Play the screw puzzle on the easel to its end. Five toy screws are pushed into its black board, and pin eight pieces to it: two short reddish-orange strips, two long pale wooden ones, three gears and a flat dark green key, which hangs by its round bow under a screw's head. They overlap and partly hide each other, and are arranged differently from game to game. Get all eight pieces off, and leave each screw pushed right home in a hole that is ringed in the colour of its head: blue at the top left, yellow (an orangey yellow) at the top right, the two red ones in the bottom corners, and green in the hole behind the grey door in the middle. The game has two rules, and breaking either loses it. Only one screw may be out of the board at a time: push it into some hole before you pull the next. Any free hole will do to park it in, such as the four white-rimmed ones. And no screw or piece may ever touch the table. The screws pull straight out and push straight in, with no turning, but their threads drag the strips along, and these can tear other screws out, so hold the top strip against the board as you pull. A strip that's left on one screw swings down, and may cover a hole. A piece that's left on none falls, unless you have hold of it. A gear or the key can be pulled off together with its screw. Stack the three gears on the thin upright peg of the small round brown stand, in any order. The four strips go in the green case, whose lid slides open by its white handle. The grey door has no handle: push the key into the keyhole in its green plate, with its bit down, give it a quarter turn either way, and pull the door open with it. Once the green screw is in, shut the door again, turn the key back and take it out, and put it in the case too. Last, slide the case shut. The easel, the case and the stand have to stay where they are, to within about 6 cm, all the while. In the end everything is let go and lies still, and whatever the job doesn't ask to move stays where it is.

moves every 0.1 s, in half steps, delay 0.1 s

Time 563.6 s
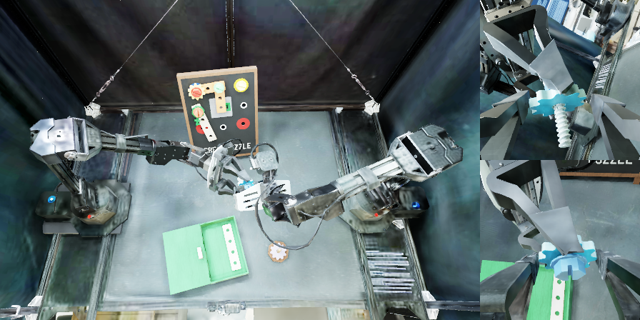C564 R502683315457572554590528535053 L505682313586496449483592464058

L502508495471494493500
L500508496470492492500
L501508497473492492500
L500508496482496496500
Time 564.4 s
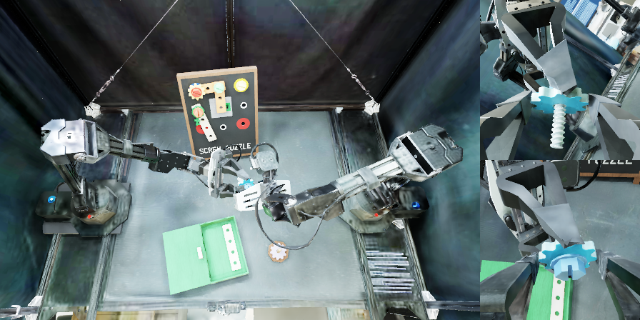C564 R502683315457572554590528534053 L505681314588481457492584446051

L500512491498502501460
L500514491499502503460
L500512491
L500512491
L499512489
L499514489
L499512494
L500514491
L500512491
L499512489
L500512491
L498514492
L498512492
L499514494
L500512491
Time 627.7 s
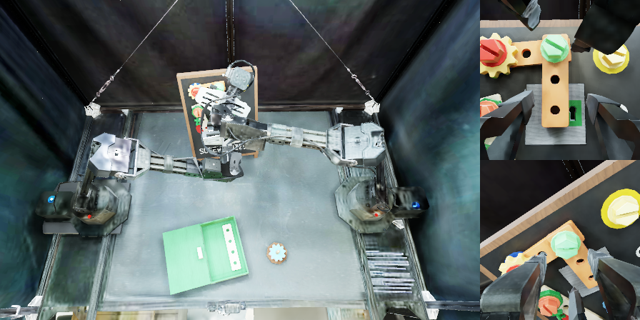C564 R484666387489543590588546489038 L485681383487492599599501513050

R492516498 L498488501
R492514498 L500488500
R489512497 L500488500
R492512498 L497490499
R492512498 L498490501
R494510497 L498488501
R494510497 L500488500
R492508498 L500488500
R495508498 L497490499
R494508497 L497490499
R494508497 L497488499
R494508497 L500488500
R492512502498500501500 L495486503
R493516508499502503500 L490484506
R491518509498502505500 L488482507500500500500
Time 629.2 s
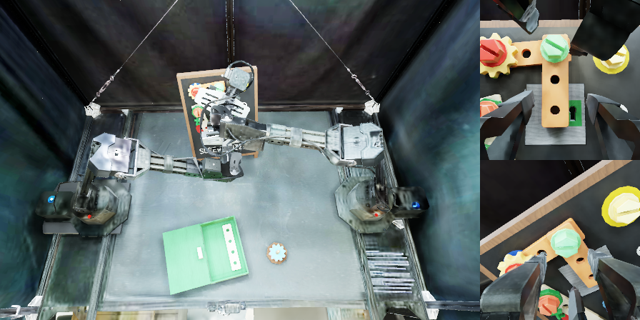C564 R484667387489544589588546488038 L485681383487492599599501513050

R494516510 L488482507
R493514513 L491482505
R495514516 L495484503
R494518517 L495484503
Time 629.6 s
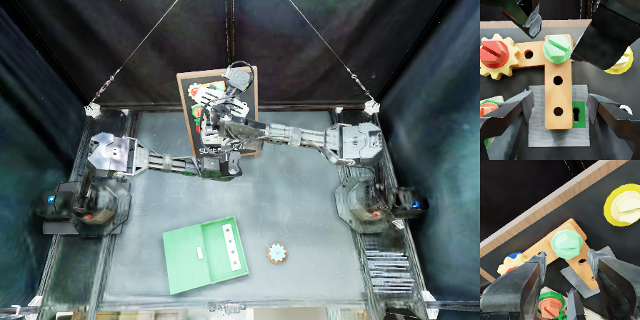C564 R483668389489544589587548488038 L484681384487492599599502513050

R491516517 L497486502
R492514511 L497492504
R495510507 L498498508
R494508501 L499504510500500500500
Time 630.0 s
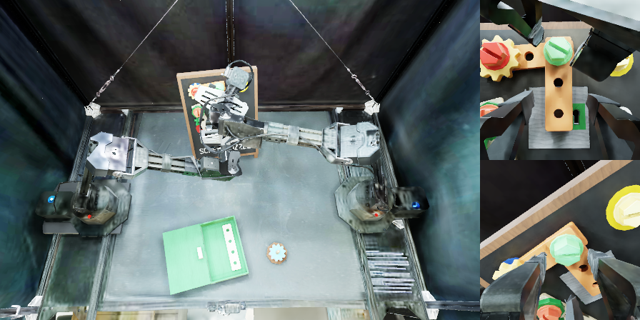C564 R483669391489544589587547487038 L484681384487492599599501513050

R495506503 L497506511
R495508503 L498508513
R494508501 L499510514
R497506502 L498510517
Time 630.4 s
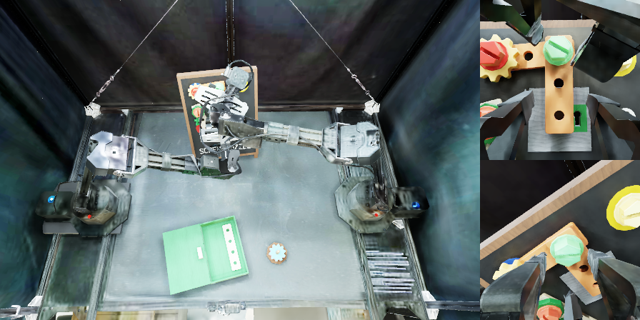C564 R483669391489544589587547488038 L484681386487492599599502513050

R497508502 L499512519
R497508502 L498512513
R495506503 L498512513
R495508503 L500512512
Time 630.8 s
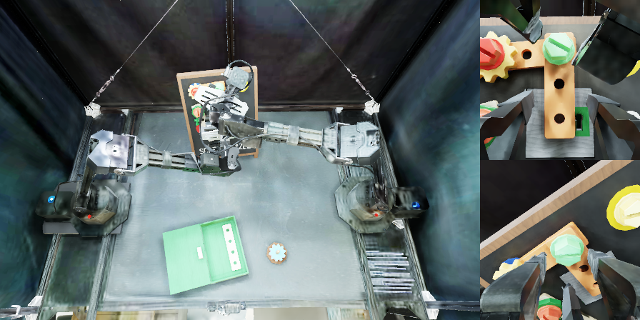C564 R483669391489544589587547488038 L483682388487492599599502513050

R497506502 L500512512
R496504500 L500512512
R497504502 L499514514
R497504502 L500512512
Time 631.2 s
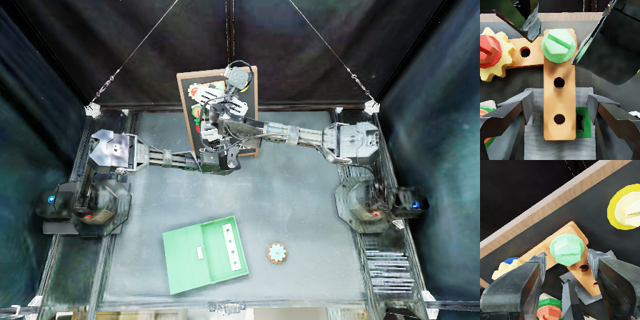C564 R483670391489544589587547488038 L483682389487492599599501513050

R497504502 L497516515
R497504502 L496516521
R497504502 L496518521
R500500500 L500500500500500500500
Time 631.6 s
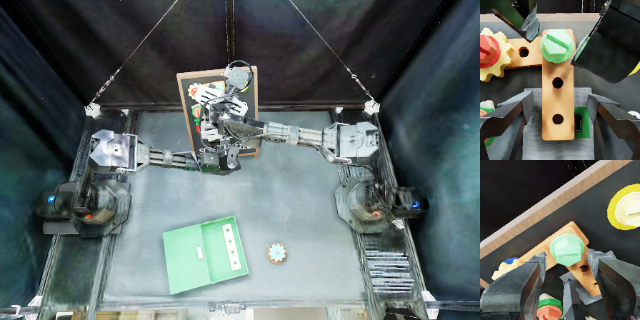C564 R483670391489544589587547488038 L483682389488491599599501512050

L500500500
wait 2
R500498496
R502488492499500503500
R502486492 L501502502500500500460
R502488495 L501502502500500500460
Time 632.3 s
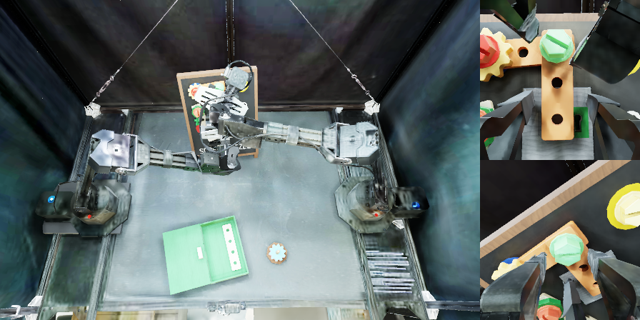C564 R483670391489544589587547487038 L483683389488491599599501512044

R503488496502500503488 L501502502500500500462
R502488495502500503488 L501502502500500500469
R501488497502500503492 L501502502500500500469
R502490495 L501502502500500500469
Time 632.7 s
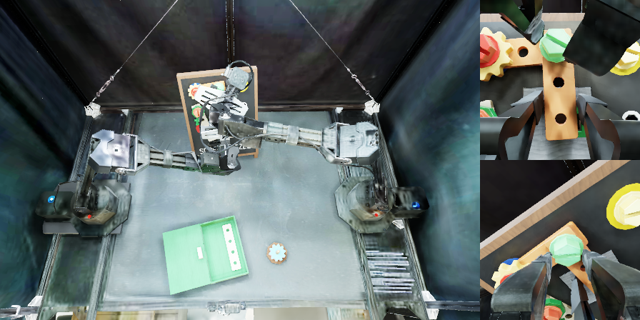C564 R483670391489544589587548487027 L483683389488491599599501512031

R502498503
R500502512500500500500
R500506512
R501508513
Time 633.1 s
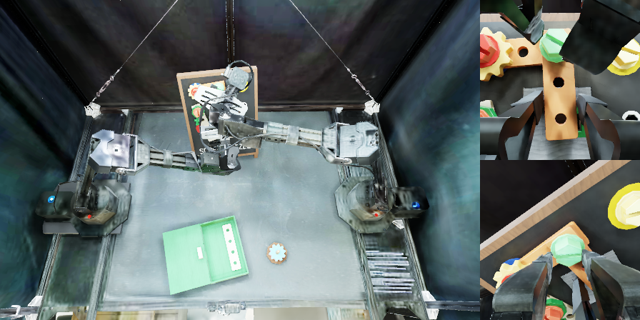C564 R482670392489544589587549487027 L483683389488491599599501512031

R500510516
R499510514499500498494
R501508518501502497494 L501504502
R500508516501502497475
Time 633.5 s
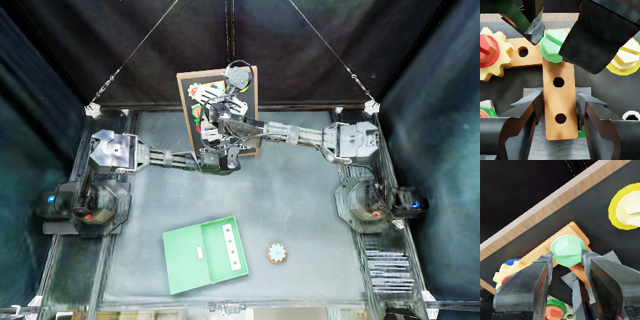C564 R482670392489544589587548487025 L483683389488491599599501512031

R500508516501500497477
R500502512502500499478
R500496509500500500478
R499492507501498502478
R500490504
R501492502
R503496498
R503494498
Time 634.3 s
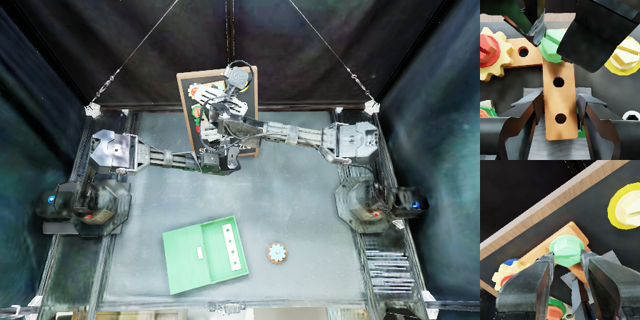C564 R482670392489544589587548487023 L483683389488491599599501512031

R503494501
R503494498
R503494498
R502492499
R502494499
R502492499
R502494499
R502494499
R502494499
R502494499
R501496497
R502492499
R502496499
R501494497
R503494498
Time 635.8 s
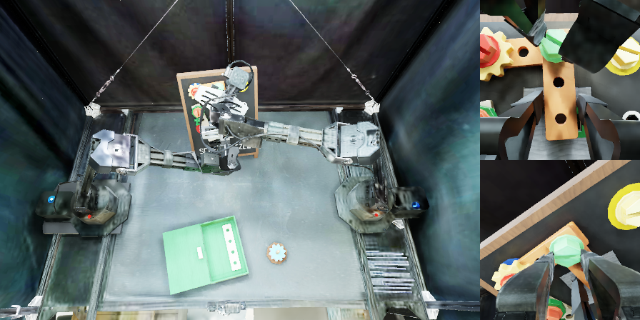C564 R483670392488544589587548488023 L483683389488491599599501512031

R502494499
R502494499
R502494499
R503496496
hold
R502494499
R502494499
R501496497
R502496499
R502486492 L501500497
R504480486 L503498496
R504482479502500499490 L501496497
R507482475
R506478469
R507476468500502500490
R507474464
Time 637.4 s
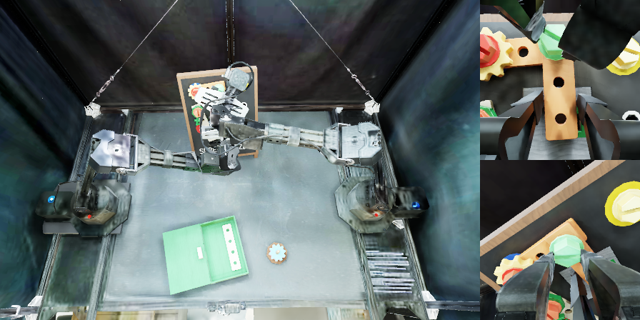C564 R483669389489543589587548488023 L483683389488491599599501512031

R508474461
R508476466
R508476473
R507478475
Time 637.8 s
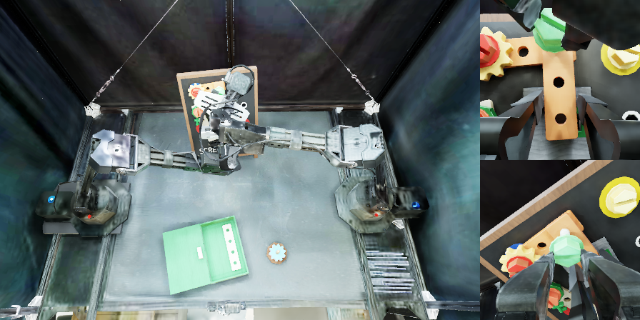C564 R484667384489544589587548487023 L484683389488491599599501512031

R506476478500500504490
R504476479
R502476478
R503476485 L497494499
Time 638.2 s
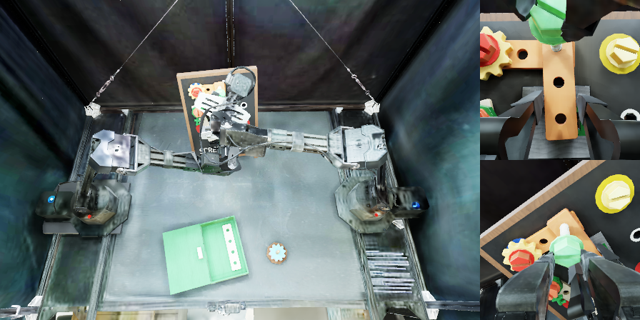C564 R484665382489544589587548487023 L484683389488491599599502512031

R500480484 L497498499
R503480485
R501484486
R500484488
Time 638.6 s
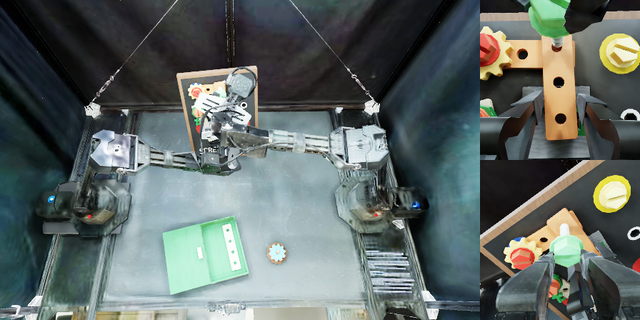C564 R485664380489544589587548487023 L484683389488492599599502512031

R499490489
R500490491
R498488492
R500490491
R498488492
R498488492
R498490492
R498488492
R500490491
R498490492
R498488492
R498488492
R498486492
R498488492
R498488492
R497490490
R498488492
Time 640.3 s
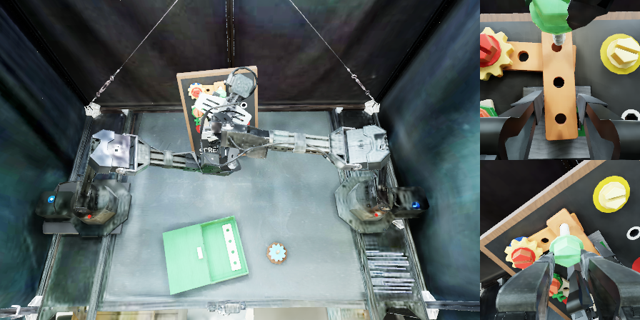C564 R485664380489544589587548487023 L484683389488491599599502512031

R498488492
R498488492
R498488492
R498488492
R498488492
R500490491
R499490494
R499486487 L497500504
R501484481 L497500506
R502476467 L498500501
R503474460 L502500495
R503468457 L504496486
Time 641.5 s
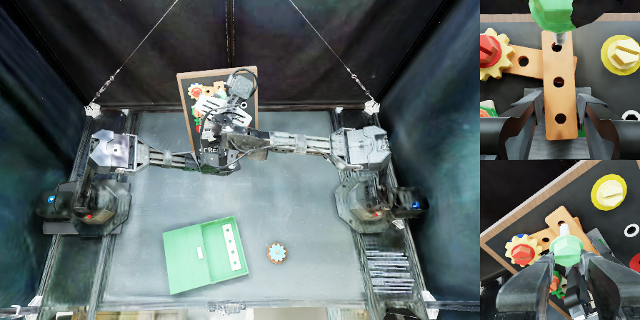C564 R485663377490544589587548487023 L483682389488491599599501512031

R504472461 L505490481
R502476471 L508492461495502498490
R501480481 L507492443490500499490
R501484490 L507504427485500497490
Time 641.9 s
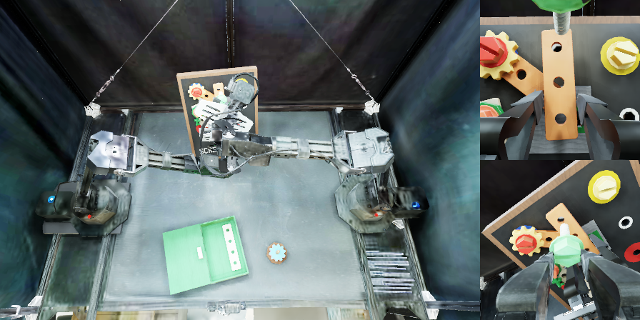C564 R486661372489544589587548487023 L483682385488493599599501512031

R500486491 L507514418482498496490
R501486493 L504516429482498496490
R501484493 L505524431480498497490
R501486493 L503530432479498496490
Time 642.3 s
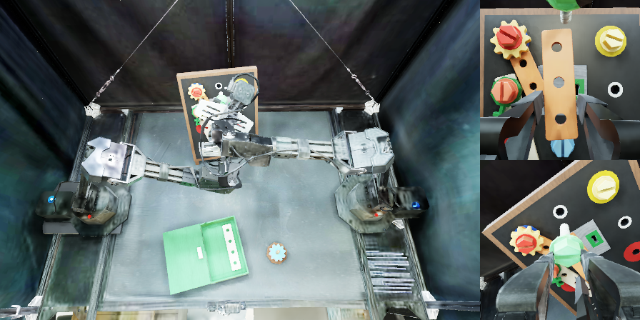C564 R486660372489544589587548487023 L484685371487504599599501513031

R500488491 L505538426477498497490
R498488492 L506530442481500499490
R501486493 L505530440481498499490
R500486491 L503536432478496498490
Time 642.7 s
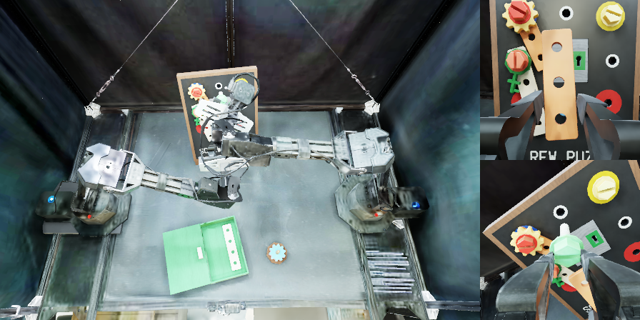C564 R486660372489544589587548487023 L484689361486514598599501514031

R497490490 L503540423476496498490
R500488491 L505530440483500498490
R500488491 L507534439483500498490
R500490491 L506538433480498497490
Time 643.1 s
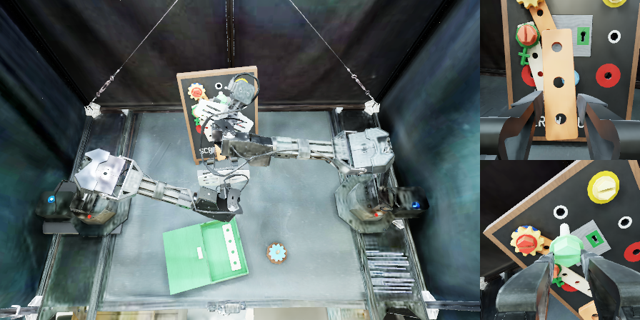C564 R486660372489544589587548487023 L483693350485526595599500515031

R501488493 L504544422475498496490
R499488494 L506536437483500498490
R499490494 L507536439483500498490
R500488491 L504540434481498499490
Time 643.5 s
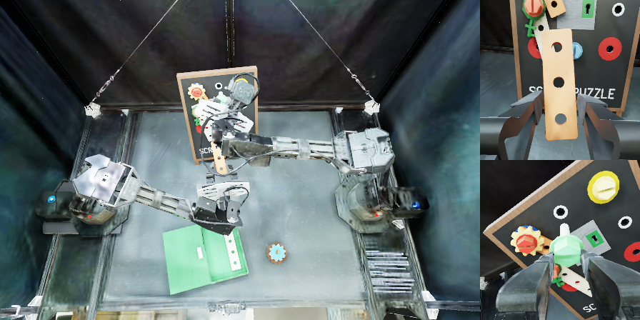C564 R486660372489544589587548487023 L483697339485537592599499517031

R501488493 L503544420476496498490
R500488491 L504536438481498499490
R498492492500498500490 L504536438481498499490
R500492491 L503542432479498500490
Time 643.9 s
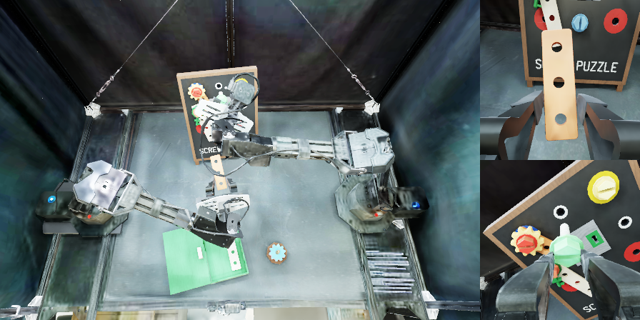C564 R486660372489544589587548487023 L483701329484548587598499519031

R501492493 L503544420476498498490
R501494493502498499490 L504534438483500498490
R503496496502496499490 L503534436483500498490
R505498502503494501490 L503540432480498497490
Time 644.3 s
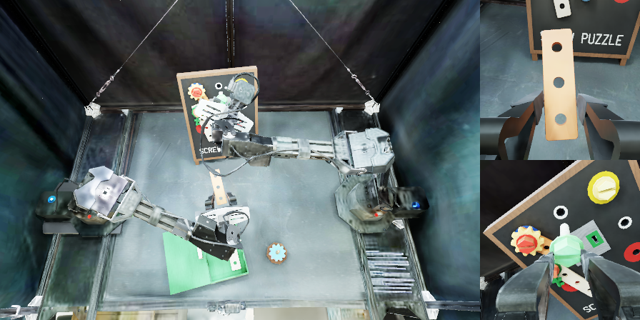C564 R486660372489544589587548487023 L483706318484557580598499520031

R505500504504492503490 L502544418476498498490
R506500506 L504534438481500499490
R507504508505492504490 L505536435481500499490
R509508516506488506490 L504540429478498498490
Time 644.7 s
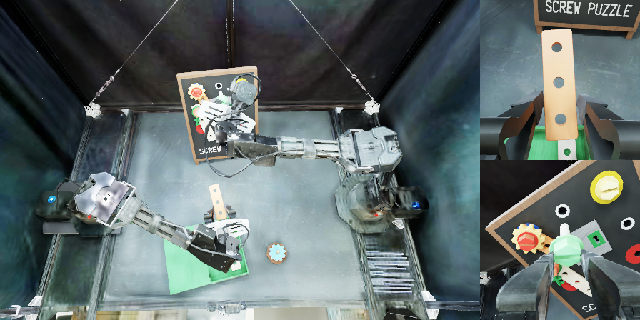C564 R486661372484542589587549492023 L482710307484566573598500521031

R508510518506484506490 L504544417476498498490
R507508517505488502490 L503534436481500499490
R504510519505488502490 L502538435481500499490
R503516521506486503490 L504544429477498497490
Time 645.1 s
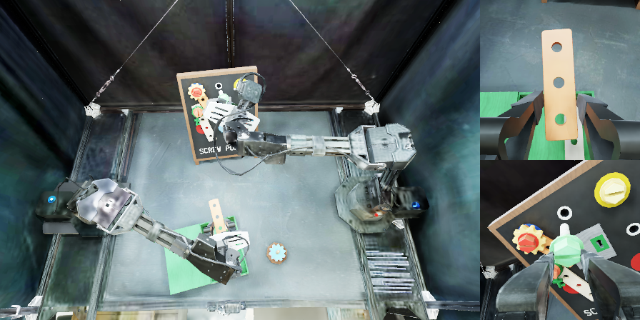C564 R487663375475539589585552501023 L482715295485575564597500523031

R504516528507484505490 L503550423476498498490
R505508520504490503490 L503538443483500498490
R503510517503494501490 L502540455486500499490
R500508516503496501490 L500542463488500500490
